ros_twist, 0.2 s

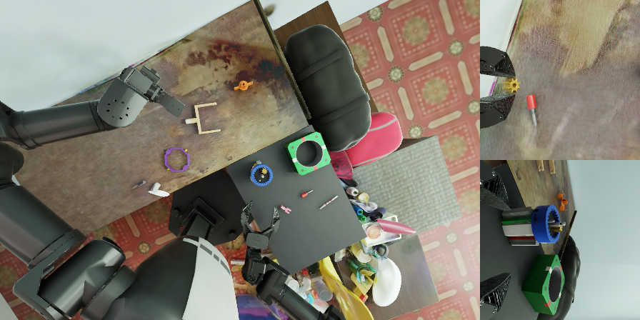R 295 -56 78, 85 46 -25, 48 -88 0, 85. L 354 562 53, 2 40 -92, -100 -5 -4, 21. Camera 416 173 819, -8 -7 -99, 66 -75 0

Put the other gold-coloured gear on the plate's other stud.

right_twist: {linear: {x: 0.000, y: 0.000, z: 0.000}, angular: {x: 0.00, y: 0.00, z: 0.00}}
right_gripper: {position: 0.085}
left_twist: {linear: {x: 0.000, y: -0.056, z: 0.020}, angular: {x: -0.23, y: -0.08, z: 0.09}}
left_gripper: {position: 0.000}
